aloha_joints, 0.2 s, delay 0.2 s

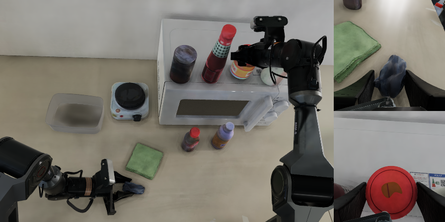R joints -9 101 -110 9 62 -11, 475 -319 346, 65 5 -76, 6 -100 -1, 68. L joints -27 121 -23 58 -62 -7, 186 25 22, 7 -86 -51, -97 -19 17, 39. Camera 0 -4 881, 48 -11 -87, -5 -99 10
[-0.466, 2.116, -0.394, 1.004, -1.079, -0.130, 0.40, -0.150, 1.758, -1.914, 0.161, 1.086, -0.195, 0.68]

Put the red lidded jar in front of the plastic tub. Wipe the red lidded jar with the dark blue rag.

[-0.649, 2.116, -0.290, 0.605, -1.185, -0.097, 0.58, -0.156, 1.739, -1.957, 0.168, 1.096, -0.194, 0.28]
